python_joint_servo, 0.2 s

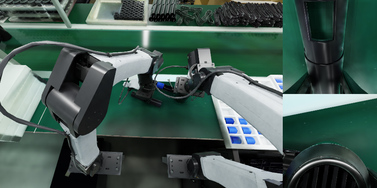R joints 7 81 51 -37 7 16, 316 -182 81, 40 -8 -91, -18 -98 1, 73. L joints -32 115 80 -59 10 -101, 287 -10 27, -13 -12 -98, 94 -34 -8, 34. Camera 38 9 549, 46 3 -89, 4 -100 -1
right.servo_j([0.128, 1.418, 0.885, -0.638, 0.130, 0.275])
right.gripper.move(0.073)
left.servo_j([-0.550, 1.999, 1.401, -1.022, 0.171, -1.771])
left.gripper.move(0.034)

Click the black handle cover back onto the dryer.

right.servo_j([0.129, 1.453, 0.846, -0.656, 0.109, 0.283])
right.gripper.move(0.031)
left.servo_j([-0.543, 1.970, 1.596, -1.188, 0.171, -1.764])
left.gripper.move(0.000)
